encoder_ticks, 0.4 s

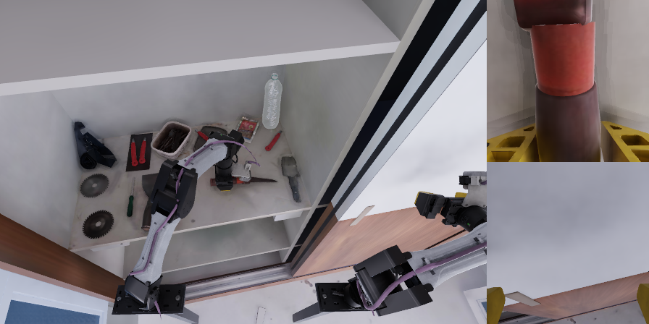R joints -73 68 78 -76 -54 -59, 191 -480 310, 84 1 -54, -2 -100 -4, 94. L joints -29 139 115 -67 0 57, 406 91 13, -2 2 -100, -100 -7 2, 38. Camera -109 35 906, 57 -2 -82, -1 -100 1
1216,2818,2932,1178,1438,1381,94,1721,3627,3354,1280,2043,2699,38

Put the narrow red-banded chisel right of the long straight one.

1216,2818,2932,1178,1438,1381,94,1721,3626,3359,1274,2043,2699,0
